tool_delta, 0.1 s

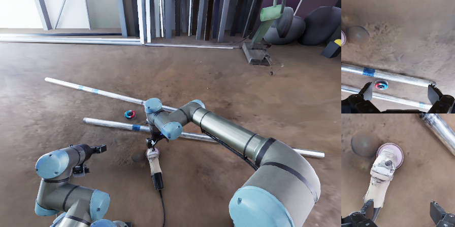R -55 762 440, 6 100 -4, 84 -3 54, 87. L -382 681 377, -8 78 62, -99 0 -14, 88. Camera 971, 0 74 67, 100 0 0

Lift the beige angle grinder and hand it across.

R532454538504504531500 L507503487500497499500
